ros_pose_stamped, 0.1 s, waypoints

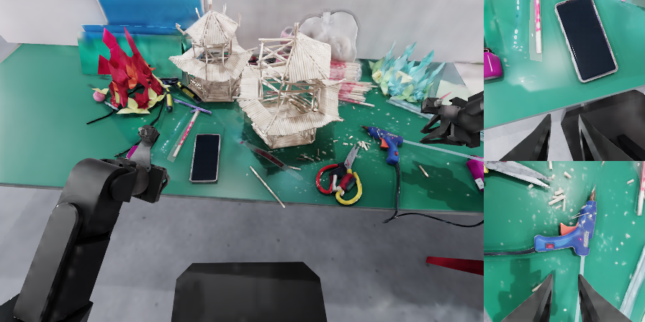R 542 -446 108, 27 17 -95, 92 -32 21, 27. L 433 213 98, 44 -16 -88, -33 -94 0, 29. Base. Camera 217 26 549, 50 0 -87, -1 -100 0
right_pose: {position: {x: 0.5418, y: -0.4455, z: 0.1076}, orientation: {x: 0.798, y: 0.581, z: 0.160, w: 0.012}}
right_gripper: {position: 0.0265}
left_pose: {position: {x: 0.4328, y: 0.2130, z: 0.0981}, orientation: {x: 0.957, y: -0.161, z: 0.238, w: 0.043}}
left_gripper: {position: 0.0292}
base: {forward: 0.0000, left: 0.0000, turn_left: 0.000}

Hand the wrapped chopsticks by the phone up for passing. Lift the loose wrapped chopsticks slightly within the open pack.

right_pose: {position: {x: 0.5420, y: -0.4456, z: 0.1068}, orientation: {x: 0.796, y: 0.582, z: 0.164, w: 0.012}}
right_gripper: {position: 0.0277}
left_pose: {position: {x: 0.4325, y: 0.2141, z: 0.0981}, orientation: {x: 0.957, y: -0.160, z: 0.238, w: 0.041}}
left_gripper: {position: 0.0299}
base: {forward: 0.0053, left: -0.0010, turn_left: 0.002}
